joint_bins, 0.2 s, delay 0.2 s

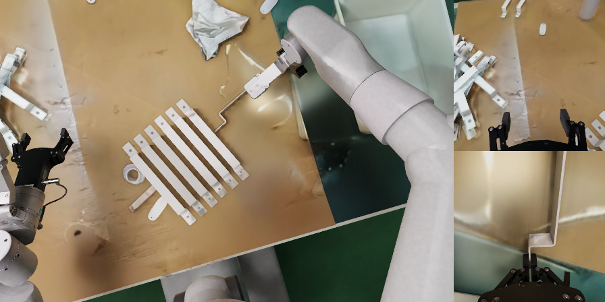R joints 75 37 -111 -51 -2 -5 57, 517 -352 28, 7 -12 -99, 90 44 1, 2. L joints 7 20 2 -126 -30 61 11, 458 231 203, 80 -11 -60, -13 -99 0, 71. Camera 300 -80 874, 5 -6 -100, -27 -96 4

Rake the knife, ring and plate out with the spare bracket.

128 128 128 132 128 125 128 0 128 128 128 128 128 128 128 255
